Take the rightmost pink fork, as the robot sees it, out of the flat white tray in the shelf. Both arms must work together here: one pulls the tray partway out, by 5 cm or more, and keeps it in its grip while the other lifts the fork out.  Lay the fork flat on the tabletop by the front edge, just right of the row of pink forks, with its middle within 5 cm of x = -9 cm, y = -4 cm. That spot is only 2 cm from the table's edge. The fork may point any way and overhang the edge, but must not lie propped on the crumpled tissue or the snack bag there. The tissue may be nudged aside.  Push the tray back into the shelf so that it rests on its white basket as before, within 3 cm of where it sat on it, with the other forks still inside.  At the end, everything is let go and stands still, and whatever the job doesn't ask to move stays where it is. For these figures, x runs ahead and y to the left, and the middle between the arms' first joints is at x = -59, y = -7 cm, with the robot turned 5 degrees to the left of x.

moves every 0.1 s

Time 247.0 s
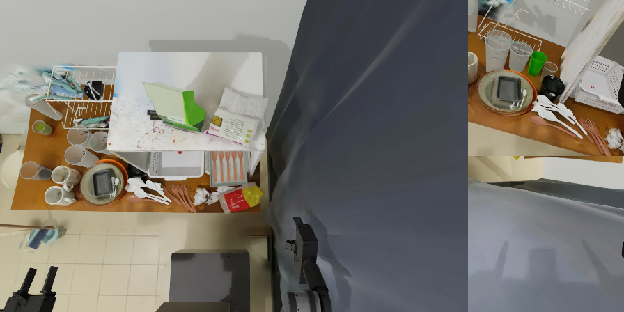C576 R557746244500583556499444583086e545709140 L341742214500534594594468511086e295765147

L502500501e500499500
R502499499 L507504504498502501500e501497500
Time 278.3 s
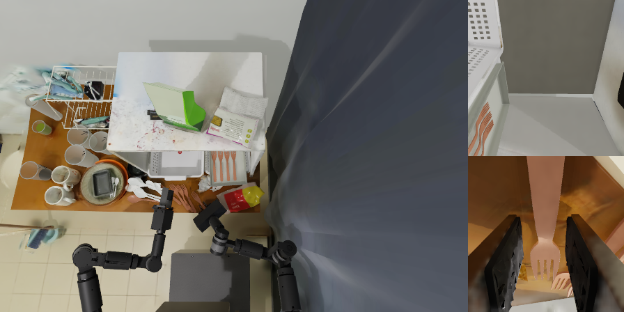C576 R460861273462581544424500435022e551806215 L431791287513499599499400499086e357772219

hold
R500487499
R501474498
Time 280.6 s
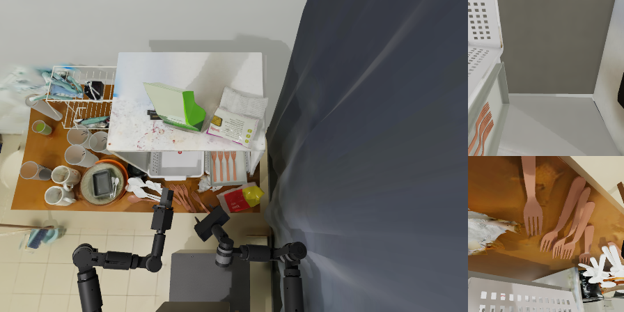C576 R464842264460582542425498433085e557798218 L431791287513499599499400499086e357772219

hold
hold
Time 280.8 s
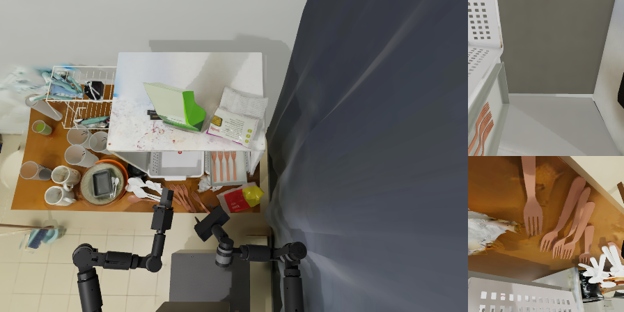C576 R464842264460582542425498433085e557798218 L431791287513499599499400499086e357772219

done
